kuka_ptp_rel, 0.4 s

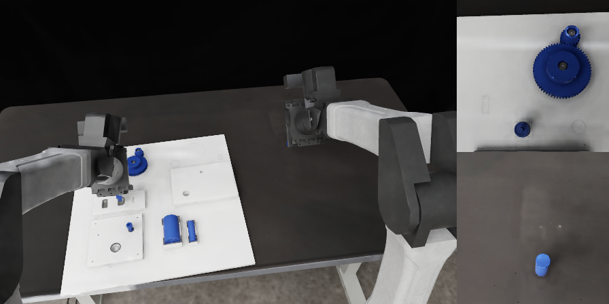R joints 1 104 71 -12 0 0, 463 -241 89, 70 2 -71, 2 -100 -1, 31. L joints -13 102 63 -15 -11 -11, 403 181 51, 60 5 -80, 3 -100 -4, 9. Camera -117 0 707, 68 -9 -73, -14 -99 -1

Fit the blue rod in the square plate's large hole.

R: PTP_REL {A1 -0.96, A2 0.41, A3 0.19, A4 0.19, A5 -0.15, A6 -0.07}
R: GRIP(30.9)
L: GRIP(0.0)
